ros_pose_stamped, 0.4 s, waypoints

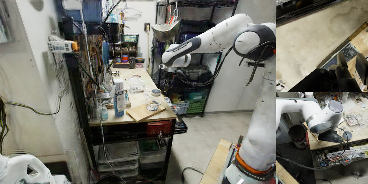R 565 -145 114, 5 12 -99, -54 84 7, 20. Camera 87 641 560, 62 -65 -44, -72 -70 1
pose: {position: {x: 0.5647, y: -0.1450, z: 0.1137}, orientation: {x: -0.279, y: 0.958, z: 0.050, w: 0.042}}
gripper: {position: 0.0197}

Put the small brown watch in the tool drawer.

pose: {position: {x: 0.5861, y: -0.0287, z: 0.1096}, orientation: {x: -0.120, y: 0.992, z: 0.044, w: -0.007}}
